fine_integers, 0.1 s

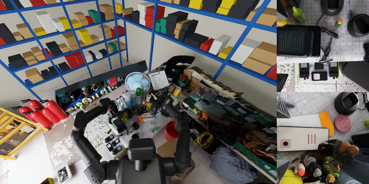R 604 -184 84, -5 38 -92, 100 2 -4, 88. L 468 213 159, -5 -2 -100, -58 82 1, 107. Camera -104 25 1255, 66 -4 -75, -6 -100 0
60384,-18431,8393,-19749,-20031,-3436,8754,46766,21281,15925,9339,-29477,62,10681

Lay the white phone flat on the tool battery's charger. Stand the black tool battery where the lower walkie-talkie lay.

60383,-18411,8396,-19736,-20033,-3430,8746,47239,20816,16039,8983,-29665,-107,10744
